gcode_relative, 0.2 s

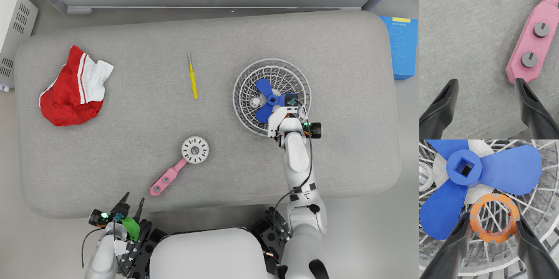R 358 -239 76, 53 -9 -84, -11 -99 3, 30. L 175 190 58, 70 -38 -61, -46 -89 3, 41. Camera 259 -16 1167, 5 -1 -100, -12 -99 1

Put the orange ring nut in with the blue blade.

T1 G91 G1 X-1.3 Y-1.2 Z-18.1 A-0.6 B-0.1 C-0.1 S18.7
T2 G91 G1 X0.0 Y0.0 Z0.0 A0.0 B0.0 C0.0 S41.2
